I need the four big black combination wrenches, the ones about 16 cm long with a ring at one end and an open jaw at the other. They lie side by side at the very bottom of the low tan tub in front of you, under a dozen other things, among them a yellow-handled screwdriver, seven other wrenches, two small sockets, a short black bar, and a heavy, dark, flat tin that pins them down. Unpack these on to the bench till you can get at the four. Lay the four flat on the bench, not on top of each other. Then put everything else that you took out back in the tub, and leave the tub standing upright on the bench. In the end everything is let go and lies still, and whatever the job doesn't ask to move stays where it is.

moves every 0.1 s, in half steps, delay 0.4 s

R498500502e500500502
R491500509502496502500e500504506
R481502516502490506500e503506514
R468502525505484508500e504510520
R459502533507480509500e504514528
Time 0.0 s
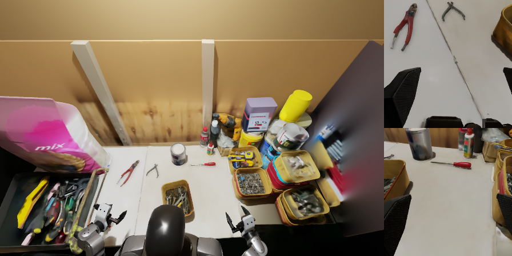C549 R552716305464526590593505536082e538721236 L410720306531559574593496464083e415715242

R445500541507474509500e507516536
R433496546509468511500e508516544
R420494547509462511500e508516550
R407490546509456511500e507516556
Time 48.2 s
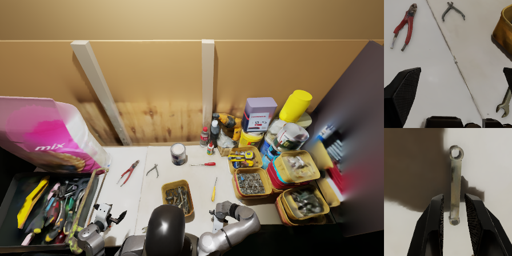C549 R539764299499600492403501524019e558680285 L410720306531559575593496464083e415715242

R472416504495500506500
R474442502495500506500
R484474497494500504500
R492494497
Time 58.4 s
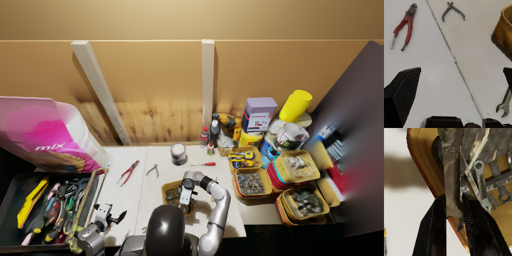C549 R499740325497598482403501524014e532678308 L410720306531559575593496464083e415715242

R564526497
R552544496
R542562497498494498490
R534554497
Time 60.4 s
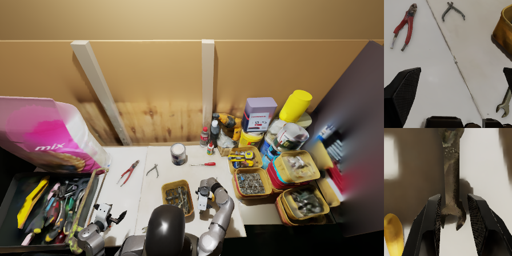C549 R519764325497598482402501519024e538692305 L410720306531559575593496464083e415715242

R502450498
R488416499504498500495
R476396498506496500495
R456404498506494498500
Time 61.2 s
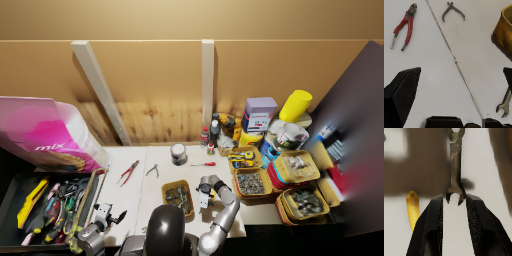C549 R519747326502599486402505518019e541682303 L410720306531559575593496464083e415715242

R492494503
R492494501
R492494503
R494494500
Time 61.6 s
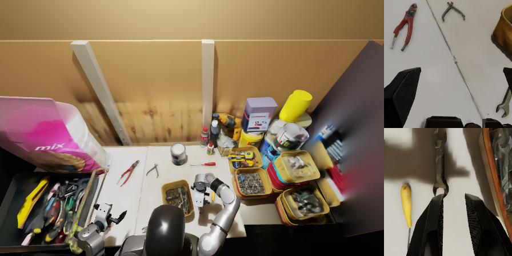C549 R514743325503599486401505516019e541678304 L410720306531559575593496464083e415715242

R496496502
hold
hold
hold
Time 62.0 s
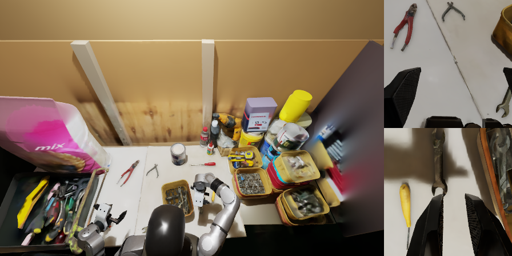C549 R514742325502599487401504516019e540678304 L410720306531559575593496464083e415715242

R472500502504498498500
R446500504506498496500
R426500508508498495500
R424502508508500495500
R423502510510500495500
R429506512510500495500
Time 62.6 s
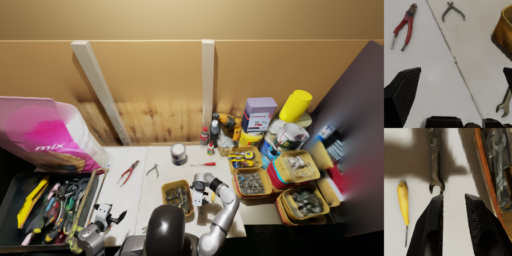C549 R511742326503599488401505515019e539678304 L410720306531559575593496464083e415715242

R441508515508502497500
R455506514508504497500
R465504513506504498500
R473502512506502498500
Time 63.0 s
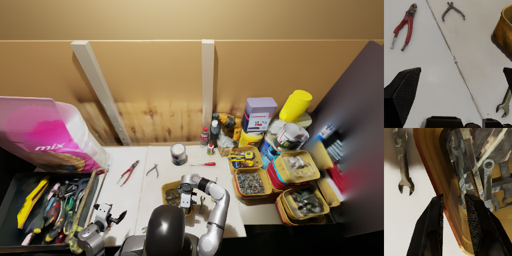C549 R496742326506600492401507511019e529678308 L410720306531559575593496464083e415715242

R481508510
R487510509
R489512509504502498500
R493512509
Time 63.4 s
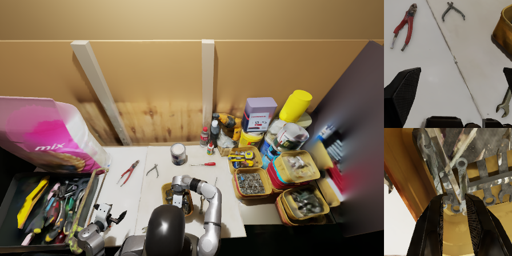C549 R487744327508600496401508511019e521680310 L410720306531559575593496464083e415715242

R497512508
R498512506504500498500
R496514506
R498512506
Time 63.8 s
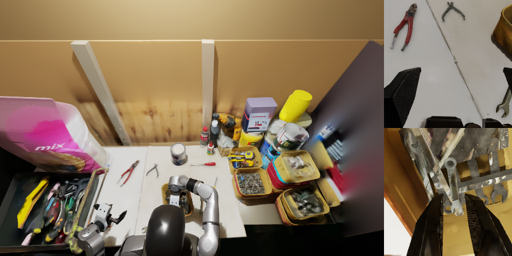C549 R483745327508600496401508511019e517681310 L410720306531559575593496464083e415715242

R502510506
R506506505
R506506504
R504506504
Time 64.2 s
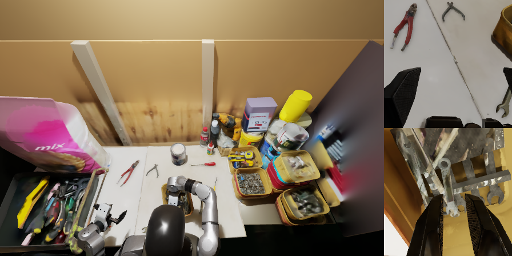C549 R482747328508600497401508510019e516682310 L410720306531559575593496464083e415715242

R504506504
R504504504
R502502502
hold
hold
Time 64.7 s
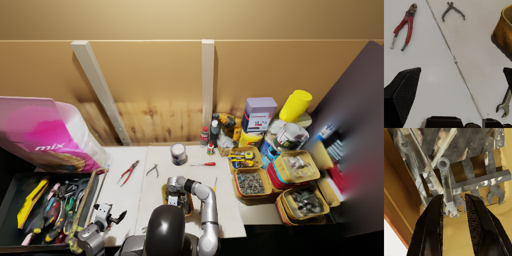C549 R482747328508600498401509510019e515683310 L410720306531559575593496464083e415715242

R506504498502488500500
R511508493502476500500
R513522491500474500500
R513534489498480500500
R509540493500490500500
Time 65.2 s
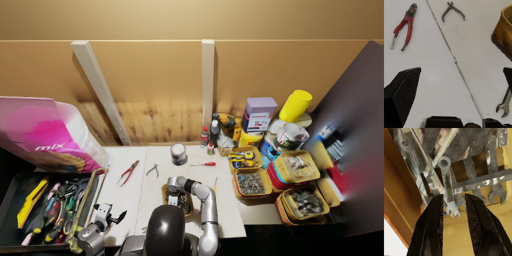C549 R482747328509600499401509510019e515683310 L410720306531559575593496464083e415715242

R506538500
R502528502
R502520504
R502516502
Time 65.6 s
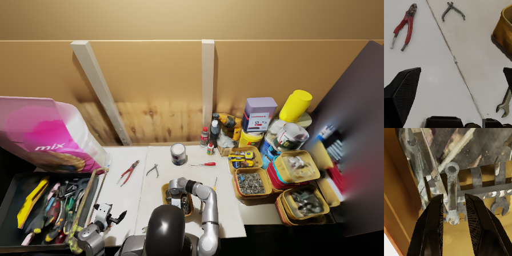C549 R485753327508600499400508498019e516685310 L410720306531559575593496464083e415715242

R500516502
R500516500
R502520500
R506518496
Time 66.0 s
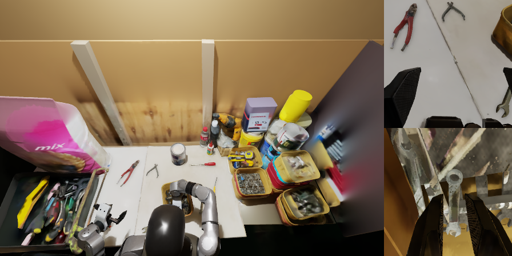C549 R485757327508600500400508497019e516687310 L410720306531559575593496464083e415715242

R510512497
R508502501500500496481
R506502502500500498481
R502500500500500498490
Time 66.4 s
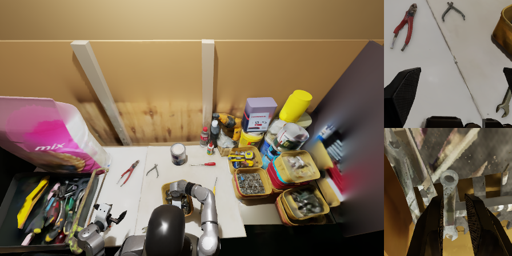C549 R484759327507600500400507497019e515689310 L410720306531559575593496464083e415715242

R502500498500500500490
R502500498498500500490
R500480498
R500462500
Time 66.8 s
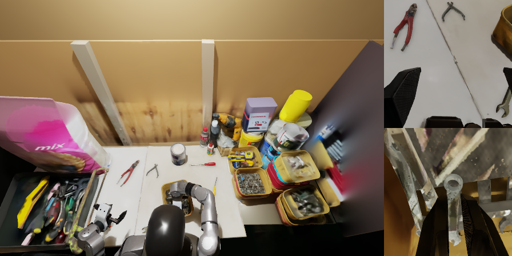C549 R485760327508600500400508497011e515690310 L410720306531559575593496464083e415715242

R494434496498500506490
R488418495499500512490
R485416491499498514490
R485420491497498512490
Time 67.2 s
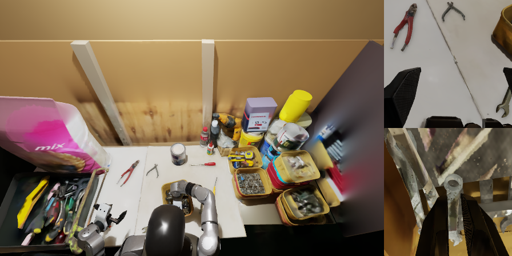C549 R486759328509600500400509497011e516688310 L410720306531559575593496464083e415715242

R487450491497498508490
R487476493496498506490
R492492497
R492492499
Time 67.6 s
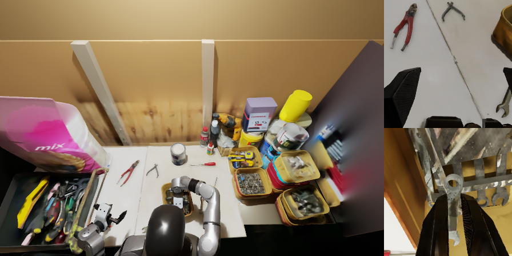C549 R486746328505600501400505498011e520681310 L410720306531559575593496464083e415715242

R492492499
R494492500
R496494500
R496496500
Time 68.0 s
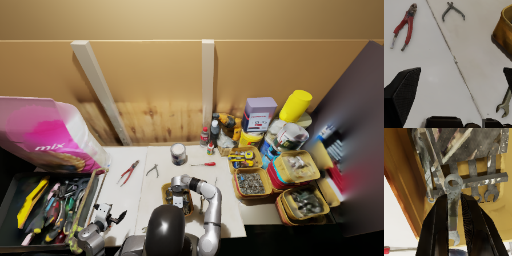C549 R485742327503600500400503497011e521678310 L410720306531559575593496464083e415715242

hold
hold
hold
hold
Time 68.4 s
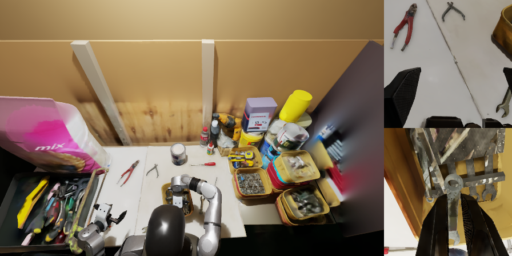C549 R485741327502600500400502497011e521678310 L410720306531559575593496464083e415715242

R530500502500506500490
R558500503500510500490
R579502504500514500490
R582508501500512498490
R584508501500512498490
R560508499498506498490
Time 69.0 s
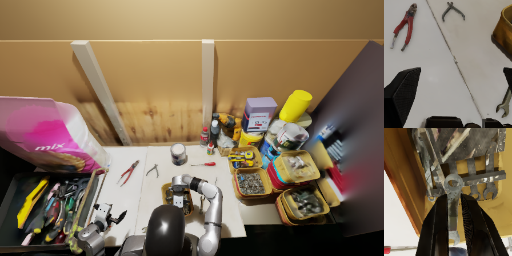C549 R487740328501600500400501499011e524677309 L410720306531559575593496464083e415715242

R560510499498506498490
R568510500498508498490
R587508503500514498490
R560510499498508498490
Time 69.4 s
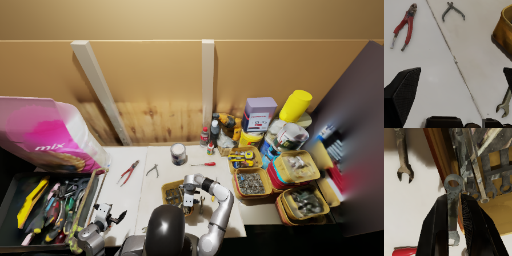C549 R503740329501600501401501510011e536676306 L410720306531559575593496464083e415715242

R562512501498508498490
R570514502498510498490
R589516503498514496490
R564514501498510496490
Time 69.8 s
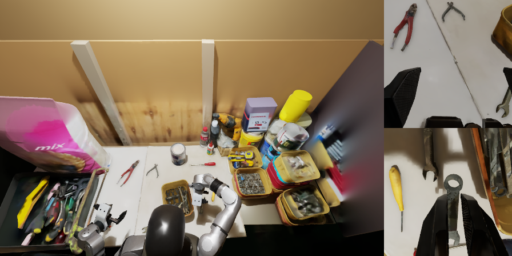C549 R513740329501600500401501516011e542675302 L410720306531559575593496464083e415715242

R562518501498510498490
R572526502498512498490
R587530503498514496490
R578542502500514496490
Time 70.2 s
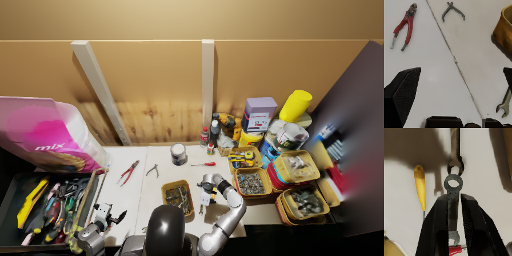C549 R525742330501600500403501523011e547676299 L410720306531559575593496464083e415715242

R570554500500516496490
R548572498500512496490
R530580500500508496490
R518562499
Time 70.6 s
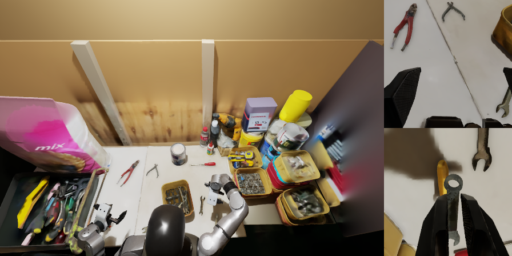C549 R536746331500600499405500530011e548679298 L410720306531559575593496464083e415715242

R520550500
R520548498
R518540495
R516526495
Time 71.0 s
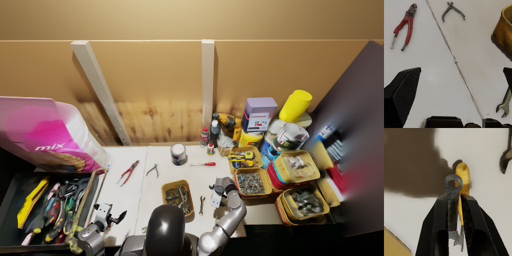C549 R540758331499600499406499535011e548685299 L410720306531559575593496464083e415715242

R515514491
R515508493
R515508491496500494514
R515508491496500494510
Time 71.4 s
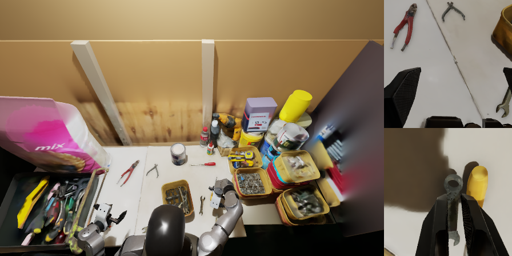C549 R540763332499600500406499535011e546689300 L410720306531559575593496464083e415715242

R515506491496500496508
R511504491
R507504493
R504502496
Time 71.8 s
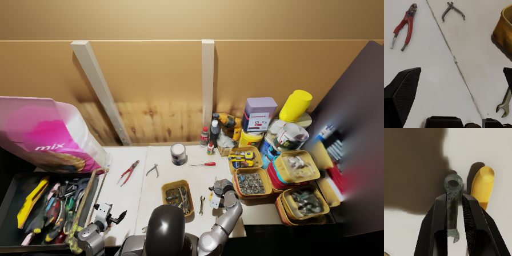C549 R540764332499600500406499535016e545690300 L410720306531559575593496464083e415715242

R504476498
R502450500
R484420499500490500500
R464408497500478502500
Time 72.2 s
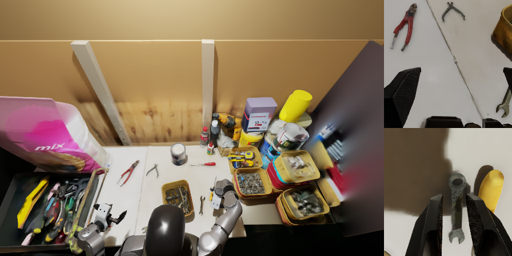C549 R542765331500600499406501535020e546689300 L410720306531559575593496464083e415715242

R466436497500482502500
R475474494498490504500
R484496497
R488496503
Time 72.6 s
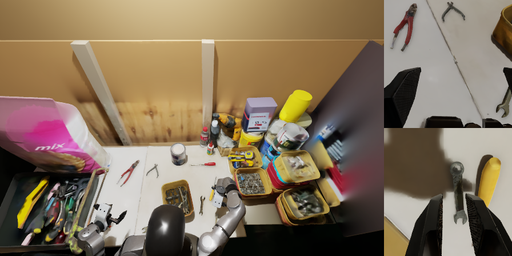C549 R543755331504600499406504533020e548684299 L410720306531559575593496464083e415715242

R490496503
R490496503
R492496503
R494498502
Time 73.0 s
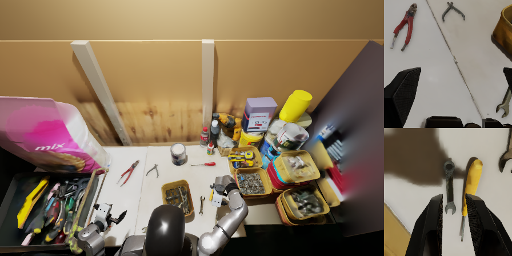C549 R541750330504600499404504527020e549680298 L410720306531559575593496464083e415715242

R496498502
hold
hold
hold
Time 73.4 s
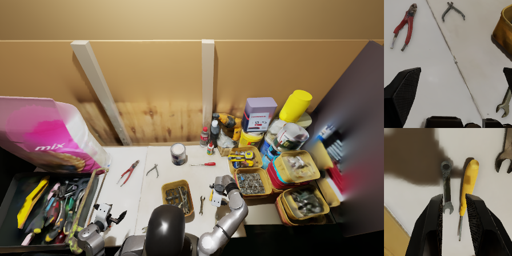C549 R540749331502600499404503527020e549680298 L410720306531559575593496464083e415715242

hold
R488480499500492498500
R476462498500486498500
R447462494498480498500
R431474490498480498500
R423480488498480498500
R419488489498478498500
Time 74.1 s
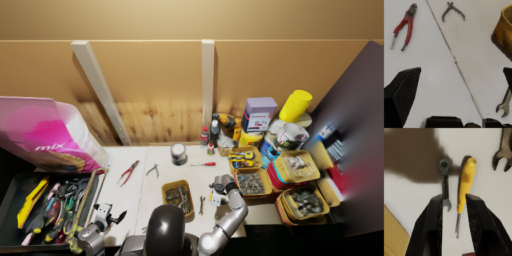C549 R538747331503600500403503525020e548679298 L410720306531559575593496464083e415715242

R419494491500478498500
R417496491500478498500
R441496495500486498500
R441498495500486498500
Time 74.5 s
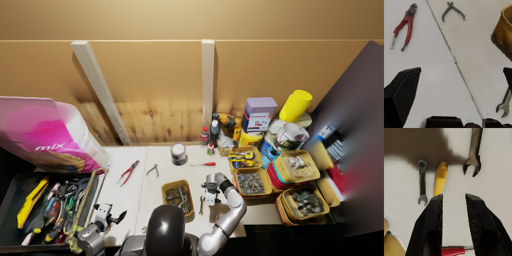C549 R527742330505600499401505512020e546676300 L410720306531559575593496464083e415715242

R433498495500484498500
R417498495500480498500
R442498497500486500500
R448502500502488500500
